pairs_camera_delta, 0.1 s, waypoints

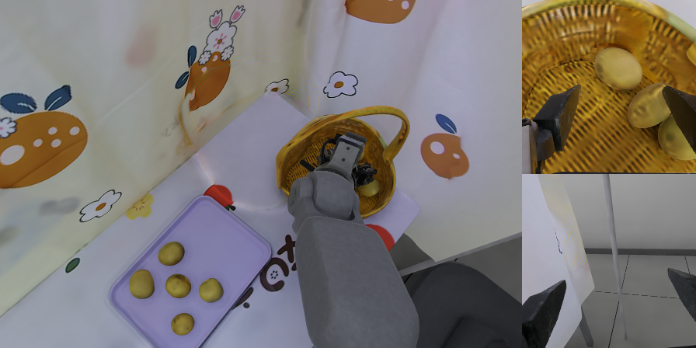R 520 -238 705, -84 -30 44, 48 -80 37, 88. L 203 -38 761, 37 -28 88, 88 40 -25, 70. Camera 753, -1 -41 -91

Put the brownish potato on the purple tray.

L: position x=+0 y=-2 z=+3 rotation rx=+0.0 ry=-0.1 rz=-0.1 grip=+1
